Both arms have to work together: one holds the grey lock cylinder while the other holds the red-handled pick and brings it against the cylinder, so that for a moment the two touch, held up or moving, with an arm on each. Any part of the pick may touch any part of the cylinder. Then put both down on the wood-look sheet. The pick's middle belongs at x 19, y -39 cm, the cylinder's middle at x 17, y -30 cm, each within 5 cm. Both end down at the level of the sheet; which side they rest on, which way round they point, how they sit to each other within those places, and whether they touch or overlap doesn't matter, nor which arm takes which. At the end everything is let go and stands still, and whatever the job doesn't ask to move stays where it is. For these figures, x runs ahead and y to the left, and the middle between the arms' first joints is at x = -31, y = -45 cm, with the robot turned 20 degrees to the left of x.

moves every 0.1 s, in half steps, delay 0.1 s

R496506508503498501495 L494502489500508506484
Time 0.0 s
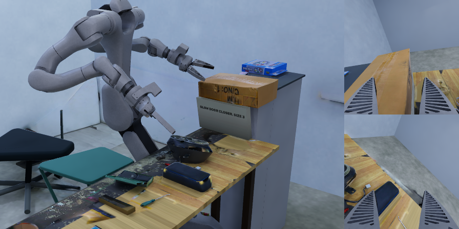C520 R503656616572562470498458409119e363613658 L551629761587536467456529415119e394586808

R491510516503494503495 L490504478502514512484
R489514521504492505500 L487504471503516514493
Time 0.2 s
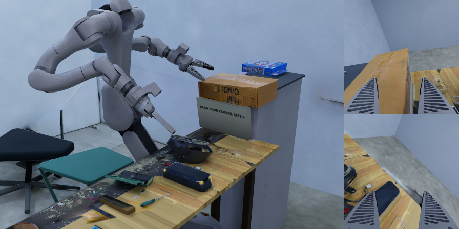C520 R502656617572563471499459409114e362612658 L550630760584540463451528418101e395587810

R490512519503494503500 L490502474502514512500
R491512516503494503495 L491502476502514512483
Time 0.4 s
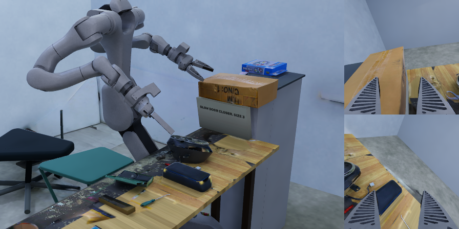C520 R501657619572564474502460408114e361611658 L549631757580545460445526420101e398588813

R489514521506492504495 L488502473502516512483
R489516521504492505500 L486502469503518514493
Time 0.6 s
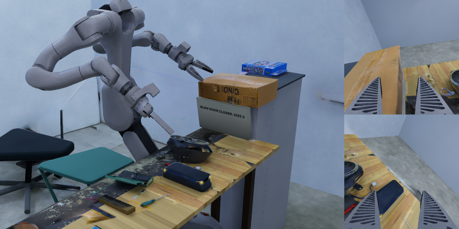C520 R500658621572565477505462408109e360610657 L547631755575549456440524424082e402589816

R489514517503494503500 L490500474502516512500e546508539
R490514519503494503494 L493500475502516510484e551506541
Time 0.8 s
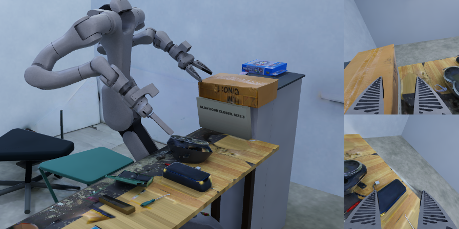C520 R500659622572566479507463408109e359609657 L546631752570552452435521427083e406590820

R488516519504494505494 L488504473502516512483
R487516522504492505500 L489506474503516514493
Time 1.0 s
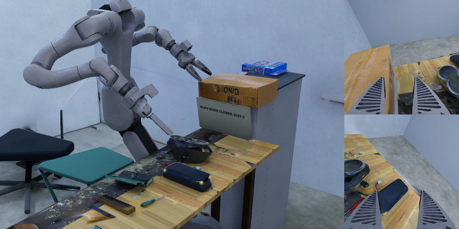C520 R499661624571567481509464407103e358608657 L545632749565556448430519431064e412591824

R489512517503494503500 L492502479502514512500
R489514517503494503494 L492502479503514509484
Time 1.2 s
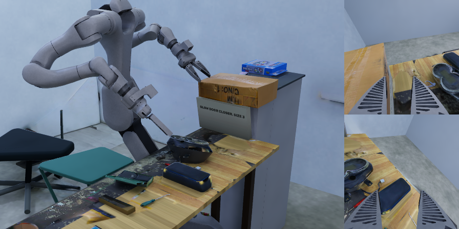C520 R498662626571568483512465407103e357607657 L543632747560559445425516435065e417593827

R489514517504494505494 L491504476504514511484e566496535
R488514519506494504500 L489506474503516514493e573490537
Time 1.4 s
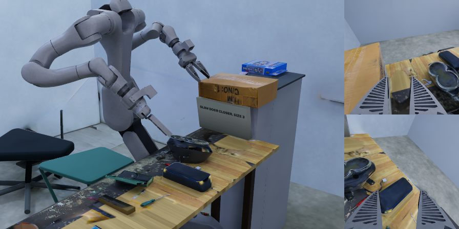C520 R497663628571569486514466407097e357606656 L542633744554562443421513440047e424593830

R489514517504494505500 L492506479504516511500
R489514517503494503495 L492506477503512509488
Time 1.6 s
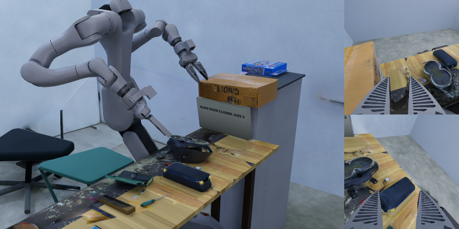C520 R496664629570570488516468407097e356605656 L540634742548565441417510444047e431592833

R488512515503494503495 L492508477505510509488
R489512517503494503500 L490510474505510509495e563480522
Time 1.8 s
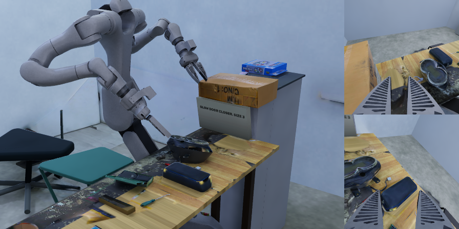C520 R495665630570571490518469407093e355604655 L539635739543567440415508447034e437592835

R491512516503494503500 L493510475505510509500e563474522
R490512514503494503500 L495510481505508509500
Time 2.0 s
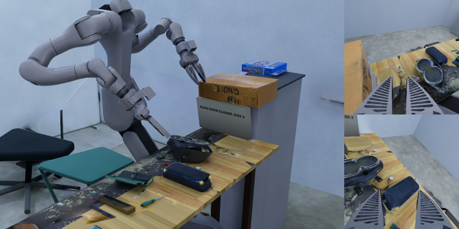C520 R494666632569572492520470407093e355603655 L538636736539569439413506451034e443590836

R490512514503494503494 L494510479505506507494
R491512516504494505494 L496510478506506504494e554482508
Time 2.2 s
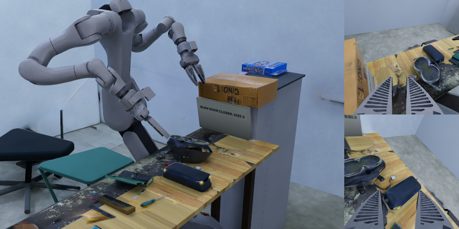C520 R494667633569572494522471407090e354603655 L537637734535571439412504453032e449589837

R491512516504496505500 L494512479507506506500e555476510
R491510512503496503500 L494514479507506506500
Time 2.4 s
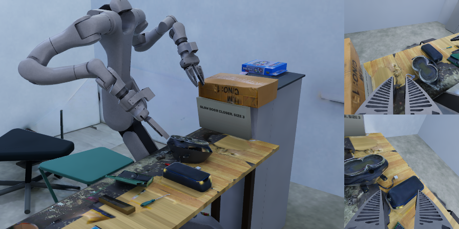C520 R493668635568574496524473407087e354603654 L536638731532573440411502455028e454588838

R492510514503494503500 L497512480506504504500
R490512514503494503494 L497508480506504504500
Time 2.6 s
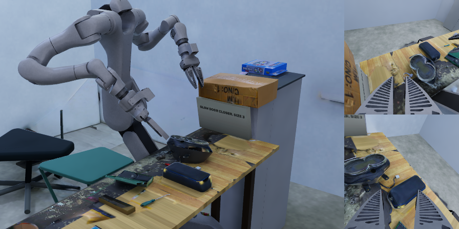C520 R492668636567574498526474407087e354602653 L535640728529575441410501457028e460587838

R491512516503494503494 L497510480508504504500e553464504
R491512516503494503500 L499514481507502502500
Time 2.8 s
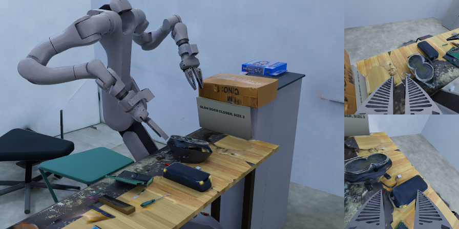C520 R491670637567575500528475407081e354602653 L533641726527577442409500458028e465585838

R490510514503494503500 L501512478507502502500
R490510514503496503500 L499508479505502502500e551450500
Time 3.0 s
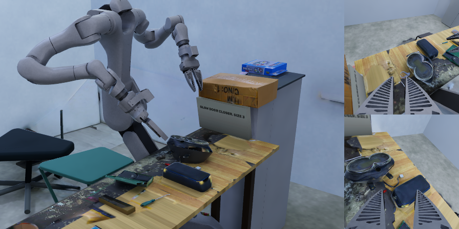C520 R491670639566575502530477408081e354601652 L532643723525578443409499459028e470582838

R490512514503496503495 L505508483507502502500e548430504
R490512519503494503495 L496514478507502502500
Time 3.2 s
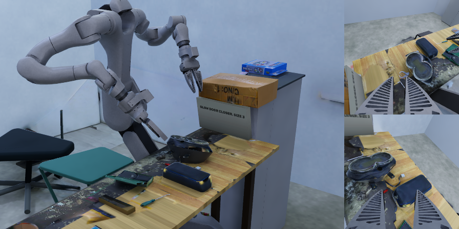C520 R490671640565576504531478408079e353601652 L532644722524580445409499459028e475577837

R490512519503494503500 L499514479507502502500
R489512517503494503500 L500510477507502502500e550428486
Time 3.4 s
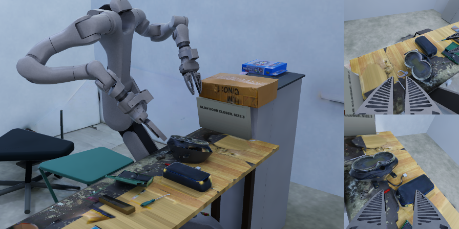C520 R489672641564576506533479408076e353600652 L531646719522582446408499460028e480571837

R491510516503494503500 L502510476506502500500e549424482
R490510514503494503494 L501512478506502500500
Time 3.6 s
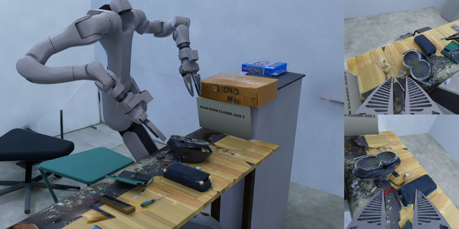C520 R488673643564577508535480408076e353600651 L531647717521583448408499461028e485564835

R490510514503494503494 L498512477507500502500
R491512516503494503500 L502510476506500500500
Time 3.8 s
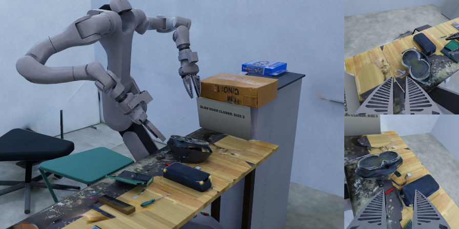C520 R488674644563577510537481409070e353600650 L528650715519585450408498461028e490558832

R491512516503496503500 L511504477506500498500
R491512516503496503500 L520488467504502494500
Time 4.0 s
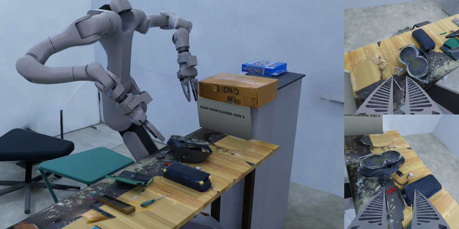C520 R487675645562578511538482409070e353599650 L526654714517587453408496461028e495556830

R492512518503494503500 L524482459504502492500e566584470
R492512518503494503500 L517484453504504492500e567584461
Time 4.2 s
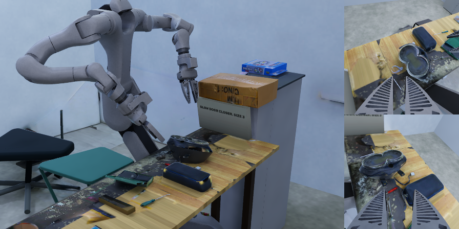C520 R486676646561578513540483410070e353599649 L526656713516588456409497460028e501563827

R492512518503494503500 L518480449500506494500
R492512518503494503500 L510494462501502497500
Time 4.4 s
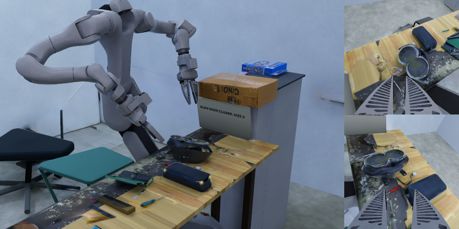C520 R486677648560579514542485410070e353599648 L527654708517588456408499462028e506569823

R492512518503494503500 L504502469504502501500
R494512517503496503492 L500506470504502501500e545502460
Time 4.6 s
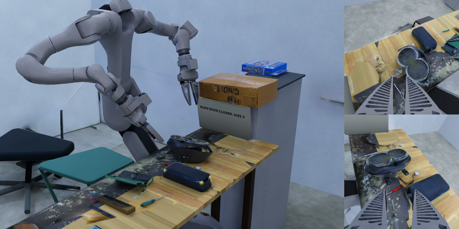C520 R485678649559579516543486411070e353599648 L526656706516589458408499462028e511572819

R494512519503496503492 L502504470504500499500e544492463
R495512517503496503500 L514496469503498497500
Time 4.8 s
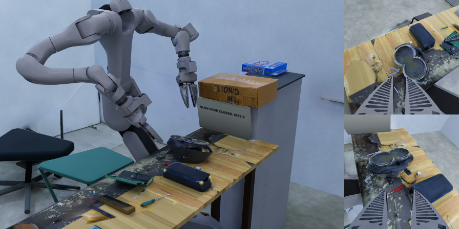C520 R484679651558579518545487411062e353599647 L525658704515591460407499463028e515573815

R495512515501496504500 L507500468504500501500
R494512513501496504500 L501504468
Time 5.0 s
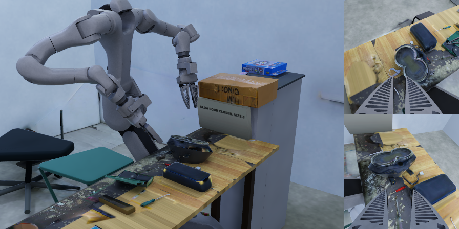C520 R484680653557580519546488412062e354599646 L523660702513592463407498463028e519572811

R496512512501496504500 L511494466501496497500
R496514512501496504500 L506502470504496499500e545446454
